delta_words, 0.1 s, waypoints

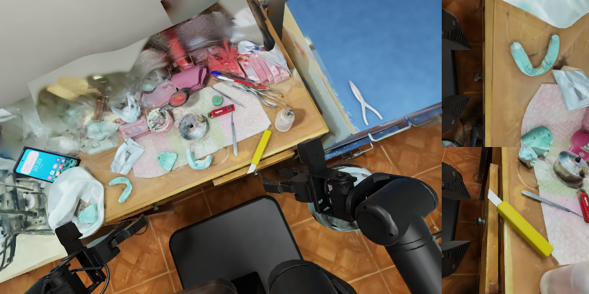R 36 762 36, -56 81 17, 78 46 42, 60. L -393 750 -99, 18 89 41, 89 -33 33, 66. Camera 769, -16 97 17, 99 16 0

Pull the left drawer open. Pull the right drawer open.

R left 4 down 9 near 5 tipaway 0 close 11 L right 5 down 10 near 1 tipaway 0 close 17
